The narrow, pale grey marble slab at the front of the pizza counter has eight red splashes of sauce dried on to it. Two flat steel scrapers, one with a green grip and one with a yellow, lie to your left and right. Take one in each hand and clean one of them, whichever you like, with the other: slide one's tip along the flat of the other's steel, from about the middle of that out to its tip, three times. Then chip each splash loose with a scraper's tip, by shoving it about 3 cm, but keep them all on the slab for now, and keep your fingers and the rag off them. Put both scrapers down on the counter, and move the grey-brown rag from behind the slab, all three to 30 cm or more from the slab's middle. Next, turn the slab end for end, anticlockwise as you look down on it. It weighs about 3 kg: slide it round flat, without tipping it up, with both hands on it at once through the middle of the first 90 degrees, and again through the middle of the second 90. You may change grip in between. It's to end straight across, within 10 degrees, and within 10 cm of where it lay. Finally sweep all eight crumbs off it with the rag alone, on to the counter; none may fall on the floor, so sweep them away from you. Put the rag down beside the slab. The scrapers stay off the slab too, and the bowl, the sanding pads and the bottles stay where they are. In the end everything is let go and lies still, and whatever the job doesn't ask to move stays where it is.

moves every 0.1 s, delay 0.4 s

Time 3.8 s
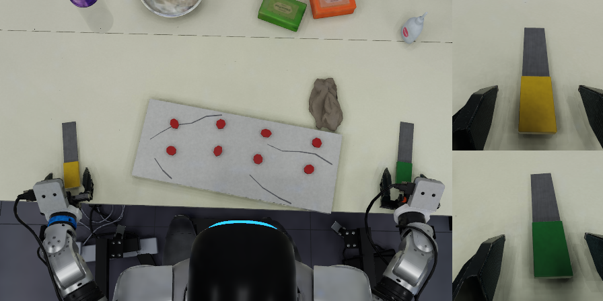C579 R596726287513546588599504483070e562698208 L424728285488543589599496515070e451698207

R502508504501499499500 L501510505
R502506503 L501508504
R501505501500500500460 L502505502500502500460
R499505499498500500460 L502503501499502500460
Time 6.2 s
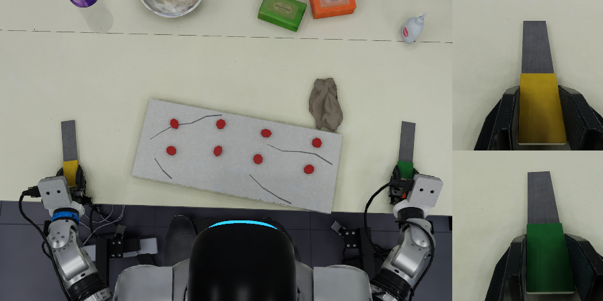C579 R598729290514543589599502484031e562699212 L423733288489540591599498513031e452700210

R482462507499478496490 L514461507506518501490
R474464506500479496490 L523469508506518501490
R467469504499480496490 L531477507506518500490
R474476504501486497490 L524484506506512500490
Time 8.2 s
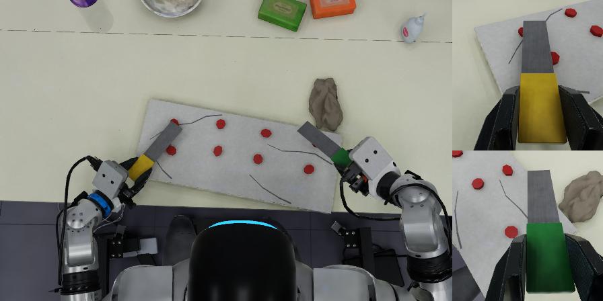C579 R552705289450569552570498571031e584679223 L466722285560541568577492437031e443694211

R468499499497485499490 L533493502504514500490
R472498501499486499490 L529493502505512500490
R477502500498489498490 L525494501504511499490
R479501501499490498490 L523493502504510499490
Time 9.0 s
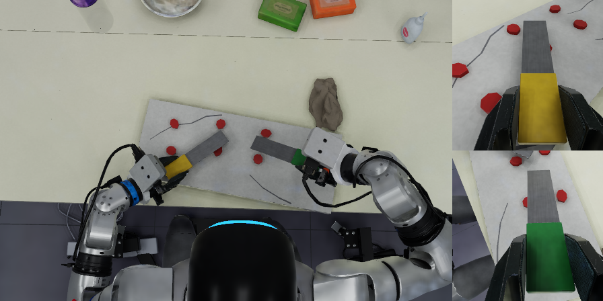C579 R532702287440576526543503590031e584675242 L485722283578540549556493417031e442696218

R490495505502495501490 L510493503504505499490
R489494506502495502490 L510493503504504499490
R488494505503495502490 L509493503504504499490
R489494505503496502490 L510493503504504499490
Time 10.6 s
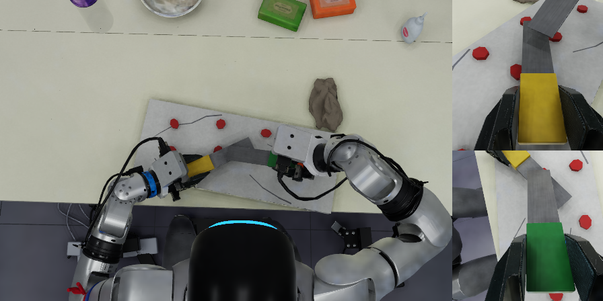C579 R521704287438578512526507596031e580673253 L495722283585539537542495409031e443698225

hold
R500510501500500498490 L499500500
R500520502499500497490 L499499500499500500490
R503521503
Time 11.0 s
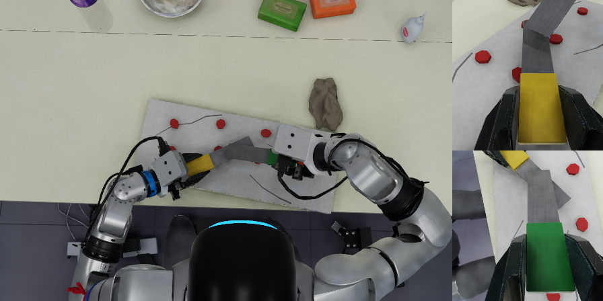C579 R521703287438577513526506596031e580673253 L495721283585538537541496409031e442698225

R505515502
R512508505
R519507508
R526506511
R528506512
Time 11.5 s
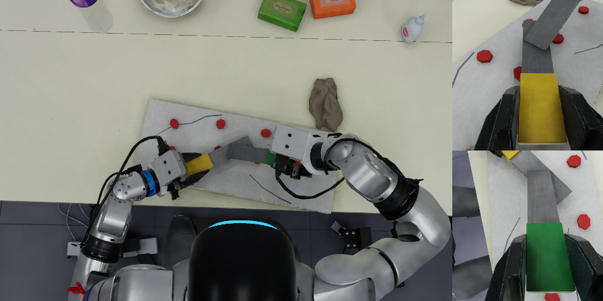C579 R521708288439578512527506596031e580674253 L494721283584539537542497409031e442698225

R530506512
R531506513
R525497509
R519488506
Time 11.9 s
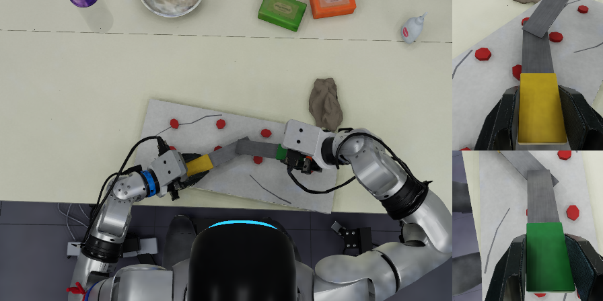C579 R527708291438578513525505597031e582672250 L494721283584539537542495409031e442698225

R500484497
R482483490 L499503500
R468492482 L499503500
R464500480 L499503500
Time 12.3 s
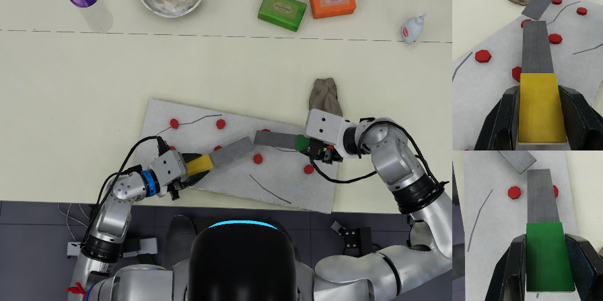C579 R536708295439578513527505596031e584670248 L495720283585538536541496409031e442698225

R463505478 L499502500
R477504485 L499502500
R488512490 L499502500
R495519495
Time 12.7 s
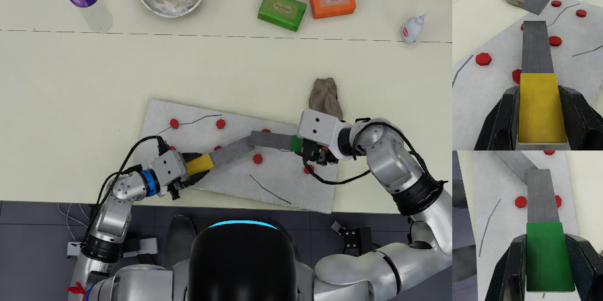C579 R530704293440579513527504596031e583669250 L495720283585538537541496409031e442698225

R497518496
R502512500
R512508504 L501498500
R520508508 L501498499
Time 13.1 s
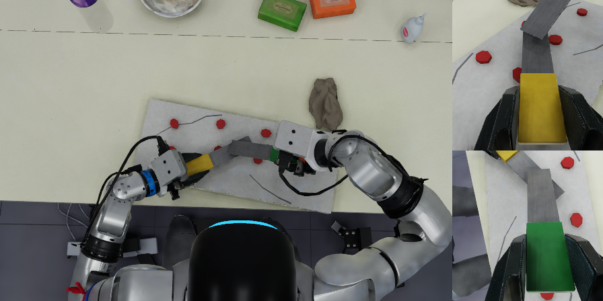C579 R522706289439579513527506596031e581673253 L495721283585538537541495409031e442698225

R527507511 L501498499
R529507512 L501498500
R531506512 L501498500
R531506512 L501498500
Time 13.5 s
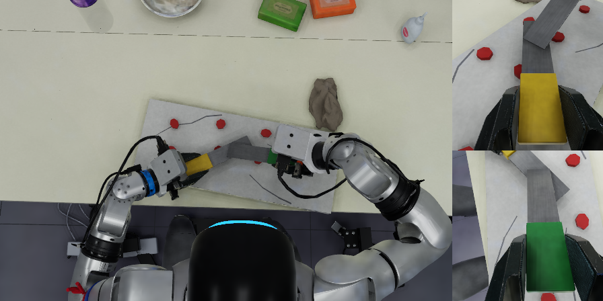C579 R523709289438578513525505597031e581674251 L494721283584539537542495409031e442698225

R525497509 L501498500
R518489506
R499484497
R482483490 L498503500
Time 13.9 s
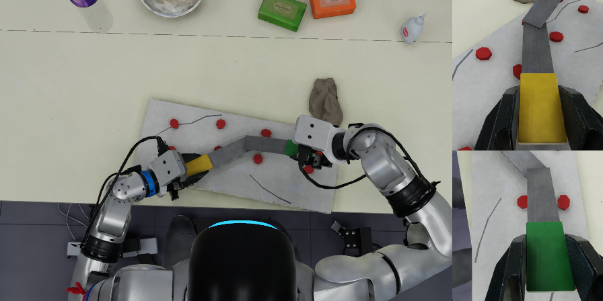C579 R530709293438577512525505597031e583671248 L494721283584539537542495409031e442698225

R469492482 L498503500
R465500480 L498503500
R462505478 L499502500
R476504485
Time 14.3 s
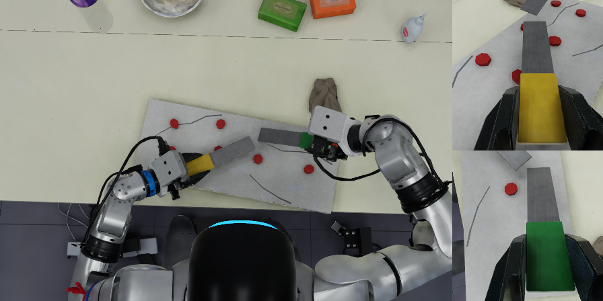C579 R536706295440579513527504596031e584669249 L495720283585538536541497409031e442698225

R488511490
R495518495
R497518496
R502513500
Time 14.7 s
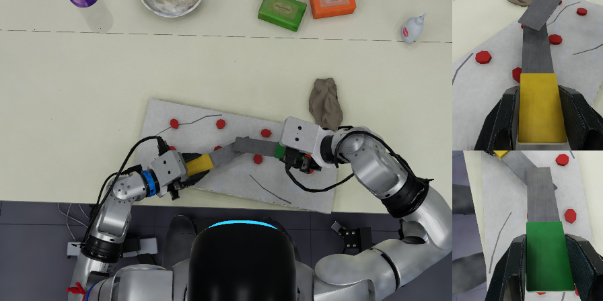C579 R524705290439578513526505596031e581672252 L495721283585538537541496409031e442698225

R512509504
R521508507 L501498500
R527507510 L501498500
R530507512 L501498501
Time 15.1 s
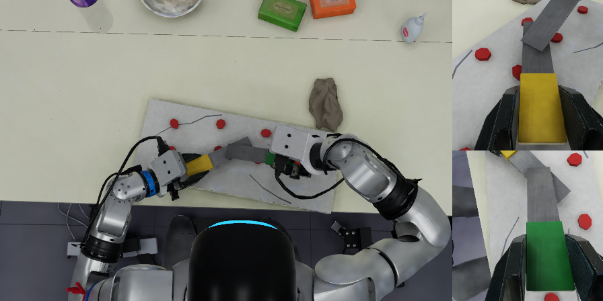C579 R521709288439578512526505596031e580674252 L494721283584539537542495409031e442698225

R531507513
R531507512
R522506508499502498490
R515499503499502498490
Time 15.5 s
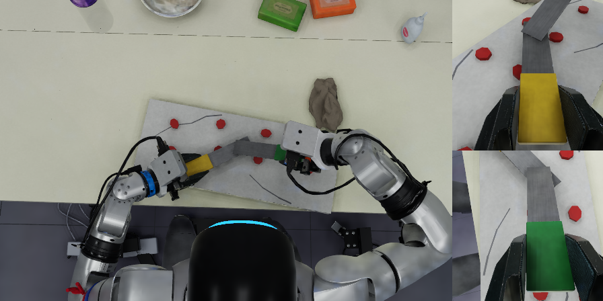C579 R525710290437577512525504597031e582673250 L494721283584539537542495409031e442698225

R510493501499501498490
R508489500498501498490
R502487500 L499503499
R502489500 L499503499
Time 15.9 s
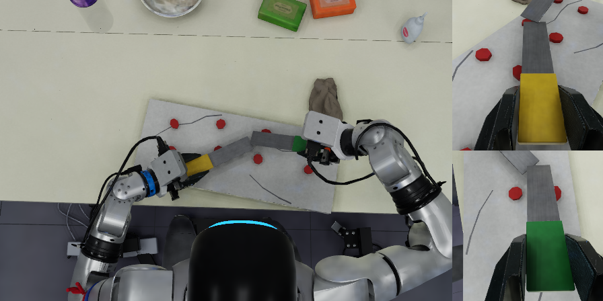C579 R534710295438577513525504597031e584671248 L494721283584539537542495409031e442698225

R501491499 L499503499
R501491499 L499503499
R501491500 L499502499
R501491500
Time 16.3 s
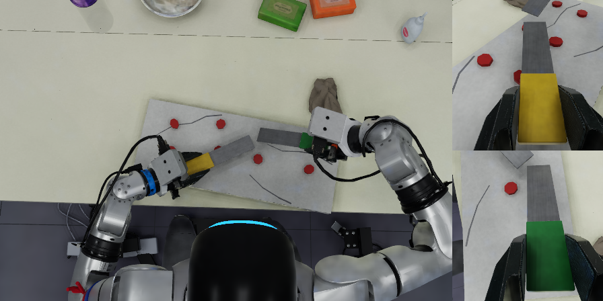C579 R537707296440579513527504596031e584668248 L495720283585538537541497409031e442698225

R500494499
R500496499
R499498499
R499498499
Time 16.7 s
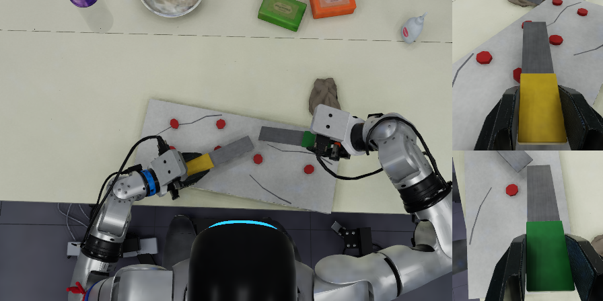C579 R538704296440579513527504596031e584667248 L495720283585538537541496409031e442698225

R499499498
R499499498
hold
hold
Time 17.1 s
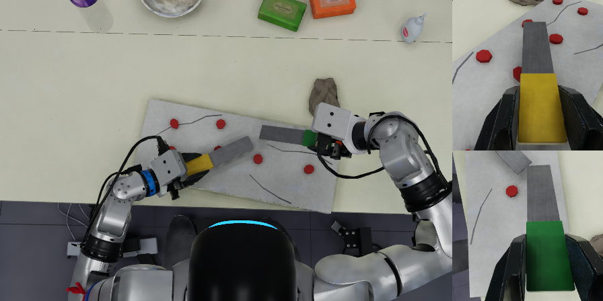C579 R538703296440579513527504596031e584666248 L495721283585539537542495409031e442698225

hold
R506503500500502499490 L491495507498503506490
R511506500500503498490 L481491514495505513490
R514507500500504498490 L474488519493506516490
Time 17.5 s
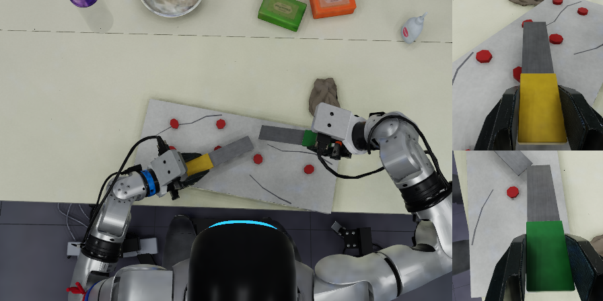C579 R538703296440579513527505596031e584666248 L495721283585538537541495409031e442697226

R514506502500505498490 L473489518492506516490
R514506503500505498490 L472490518492506516490
R514506503501505498490 L472491517491506516490
R516507502501505497490 L471491518491505516490
R516507502501505497490 L470492519491505517490
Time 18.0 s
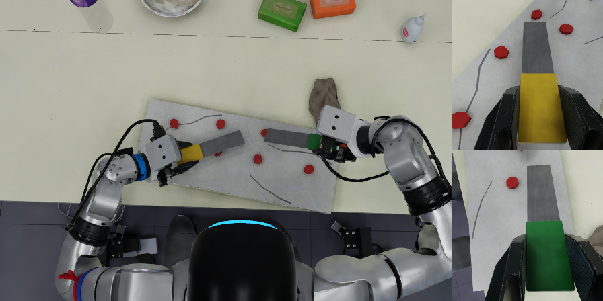C579 R541705295442580513530506595031e585666246 L488717288580553529535500406031e437692235

R515507503501505497490 L468492519492505518490
R515507503500505497490 L467492519492505519490
R510512503501503498490 L477504512495502513490
R506517502 L487516505497500507490e499490504
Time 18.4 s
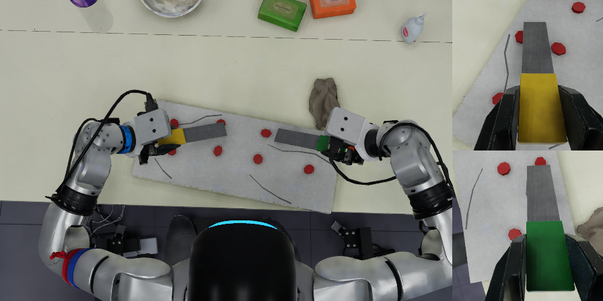C579 R547708295444582516536507593031e586666244 L478712295570569517525498403031e435682248

R498517503 L500517501e498495499
R492514503 L508510503
R487510504 L516505503
R484507503 L518504501
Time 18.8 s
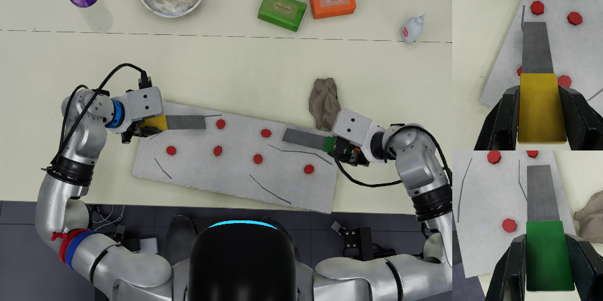C579 R550711295446582518540507591031e586666242 L469711300557582508519496402031e436675256

R482505503 L519503500
R482505502 L518503500
R484505502 L515502501
R485505502 L511502501
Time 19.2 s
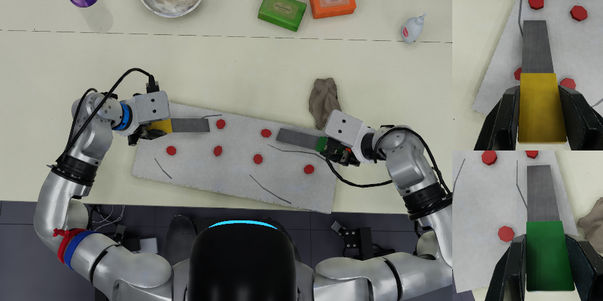C579 R546715296446582518540506591031e585669244 L472715300557582508518496402031e436675257

R487504503 L510501501e502497505
R487504502 L511501501e503497506
R497492500 L503490501
R506481498 L495478501
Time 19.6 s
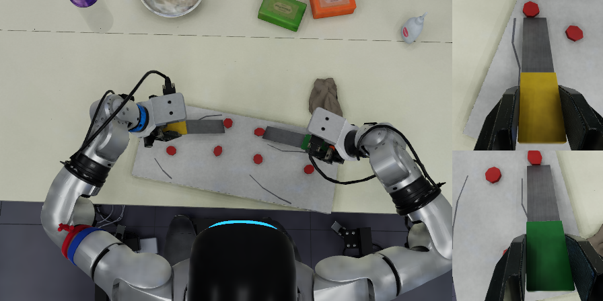C579 R540716297446582518540506591031e583672248 L479716299557582507518496402031e438676259

R513483487 L483479490500497500490
R513490475500500500490 L478486481501497499490
R512496471 L478491477502497498490
R511494473503500502490 L481488479504499498490
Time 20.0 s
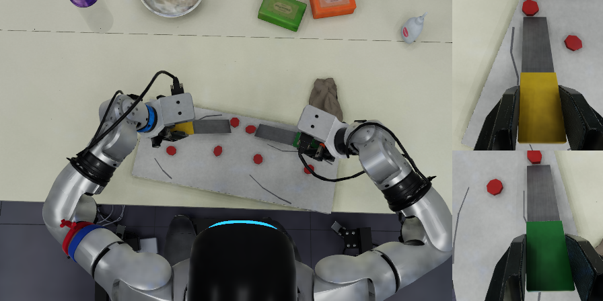C579 R537714298448583519541505591031e582672249 L481715299556583507519496402031e438675259

R511494473503500502490 L479488479505498498490
R510493476504499502490 L480488481505498498490
R502498491506498502490e502500481 L491494493506499498490
R498506502506498501490e500510494 L501501505507500498490
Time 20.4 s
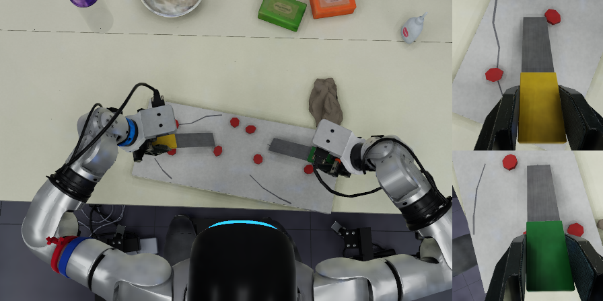C579 R543713290449585517542507590031e586668242 L474713291555584505522492403031e433672253

R494511507504499500490 L507505509505500499490
R492515502 L508507507503499500490
R487512501 L511505505
R484510499 L514503505502498502490
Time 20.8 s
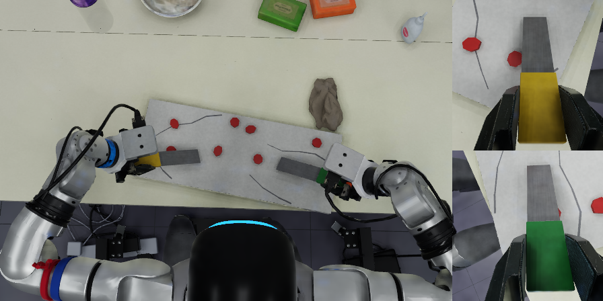C579 R546713280447583518543507590031e588663231 L467714283556583507523492403031e428667242

R482508499 L516501505502499502490
R482508498 L515501504501498502490
R484508497 L512501504501498502490
R487507497 L509502503501498502490
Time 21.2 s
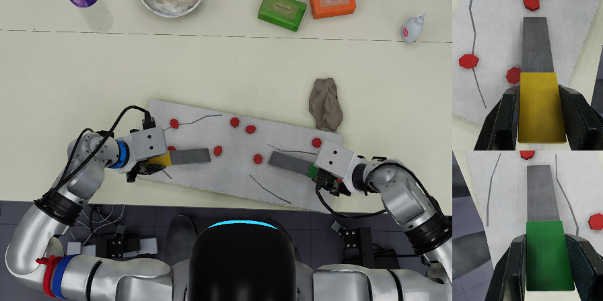C579 R542715283447582521542504591031e588668233 L472716283558581508522493403031e429670243

R488506497 L508502503501498502490
R487506498 L508501503500498502490
R496494496 L500490503500498502490
R505483494 L491478503500497502490
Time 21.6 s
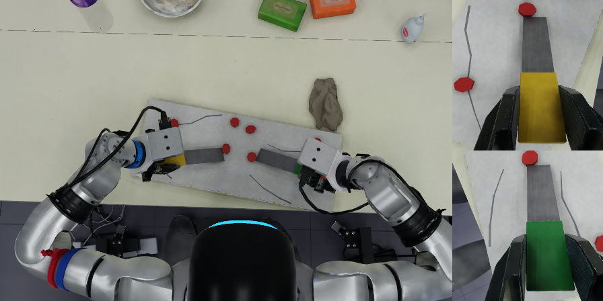C579 R536716285447582521542504591031e586672239 L479716283558581508521494402031e431673247

R507484496 L491480503
R501492498 L496486504
R499499499 L498494504
L498495505
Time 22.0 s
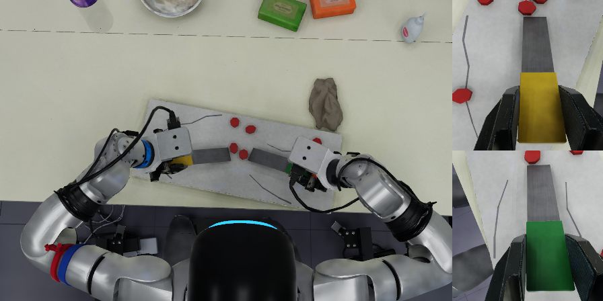C579 R533715285448583520543504590031e585674242 L481715284557582508522495403031e432674249

L498495505
L498495505
L498497504
L498498503
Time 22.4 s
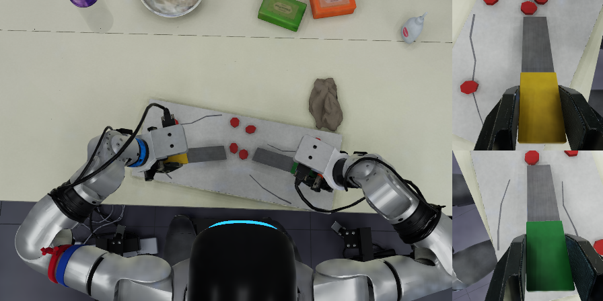C579 R534711284448583520543505590031e586671241 L480712283556582509523494403031e431672249

L499499502
hold
hold
hold
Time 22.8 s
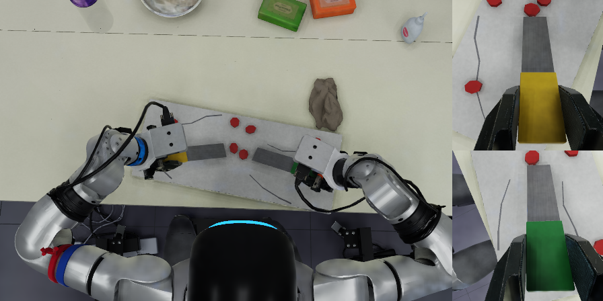C579 R534711284448583520543505590031e586671241 L480711284556582510524495403031e431671249

R514500495500502500490 L486500498500499500490
R528499491500504500490 L472500495500497500490
R531495493502504500490 L470499495501497500490
R530490499506503501490 L471495497503498499490
R534490498506504500490 L469494497503498498490
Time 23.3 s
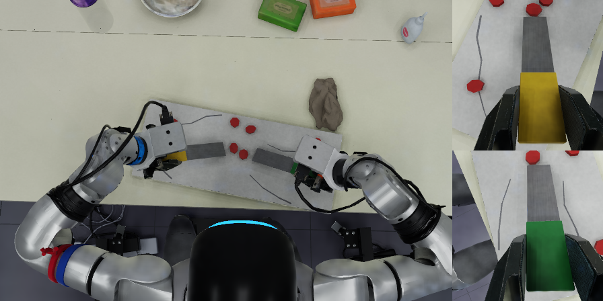C579 R535712283448583519543506590031e586671240 L479711285556582511524496403031e431671248

R534491498505504499490 L470495498502497499490
R534489500506503499490 L471493500504497498490
R537491498505504499490 L467493500504497499490
R536494496504504498490 L468494499503497499490
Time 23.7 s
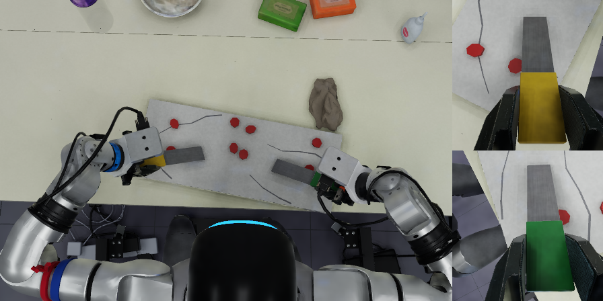C579 R546713277448584519548510587031e588666228 L467713282554583512529494405031e428666240

R537494495504504498490 L467492501504497501490
R539495492503504498490 L463496498503496501490
R537496492501504498490 L465499497502497501490
R523504496501502498490 L479506499
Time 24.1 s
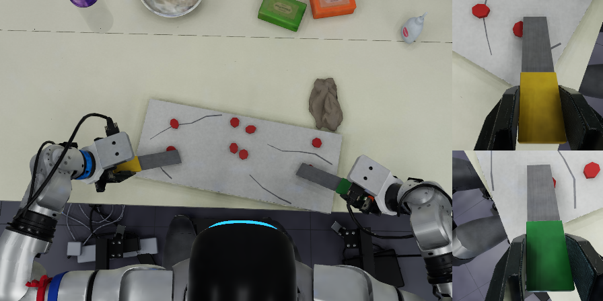C579 R558711274449583524553508584031e587665218 L456712280555582514534493406031e427663233

R509513499 L491515498
R497516500 L503518498e500499501
R492515502 L509517499e500497502
R487510503 L515511500
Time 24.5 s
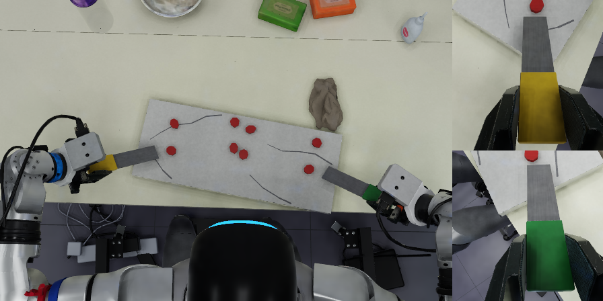C579 R568710271451582528557506582031e586666212 L446711280555581519538495408031e426664230

R483507503 L521507500
R481504503 L521506500
R481503503 L521505500
R482503503 L520506499
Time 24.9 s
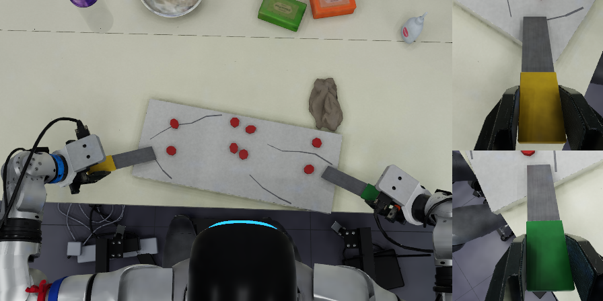C579 R568714272451582529557505582031e585668213 L445716281553582520538497408031e426665231

R483504502 L518506498
R484503501 L516506497497499500490
R485503500 L515505497497499500490
R495491497 L506494495497500500490
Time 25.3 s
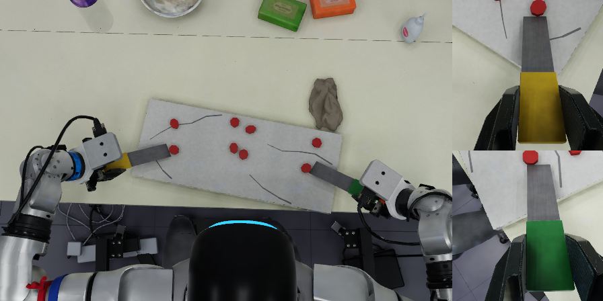C579 R563716275452583529557504582031e586668215 L452716282554582520538498407031e427665232

R504480495 L497482494497500500490
R519481504 L485483507498502500490
R528489515 L479489523501504499490
R532497519 L475501525499503500490
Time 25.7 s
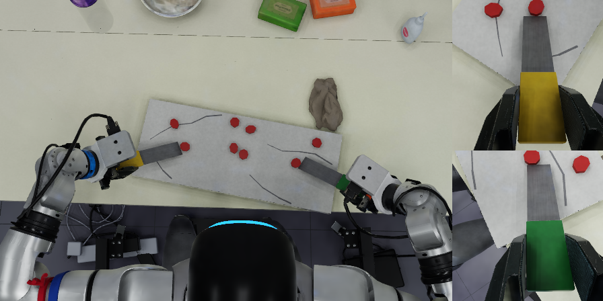C579 R557716277452583529557504582031e587669218 L458716283554582520538498408031e427665234

R535502518 L470514517494503502490
R536503518499499499490 L467514518494504503490
R535503517 L468511519495504503490
R523512508 L477519507495502504490
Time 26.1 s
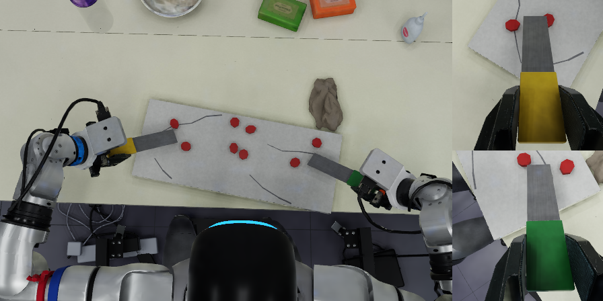C579 R563710279451582529557505582031e587666220 L455708289557580521535500406031e427663238

R510520499 L487526497495501504490
R499519498 L500523494497501503490e499499499
R493514502 L509516498e499497498
R487508505 L517510499
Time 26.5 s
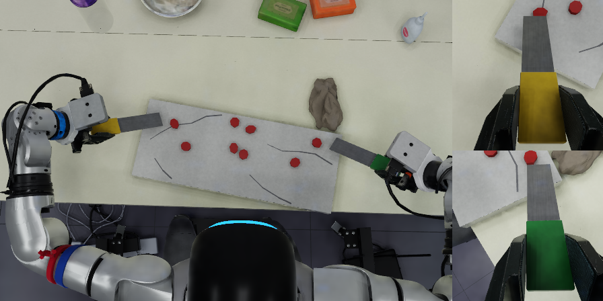C579 R574710286451582530556504583031e588666226 L446710298558580517531498405031e431670249

R483505505 L522508499
R482504503 L522507498
R482505502 L521507497
R484506501 L519507497
